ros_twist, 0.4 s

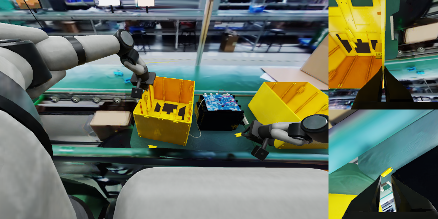R 382 -319 35, 43 20 -88, 35 86 36, 24. L 571 148 157, 29 -7 -95, 21 98 0, 3. Base. Camera 61 61 537, 70 0 -72, 0 -100 0

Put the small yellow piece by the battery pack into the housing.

right_twist: {linear: {x: 0.004, y: 0.007, z: 0.003}, angular: {x: -0.37, y: 0.03, z: 0.56}}
right_gripper: {position: 0.050}
left_twist: {linear: {x: 0.000, y: 0.000, z: 0.000}, angular: {x: 0.00, y: 0.00, z: 0.00}}
left_gripper: {position: 0.000}
cmd_vel: {linear: {x: 0.000, y: 0.000}, angular: {z: 0.000}}
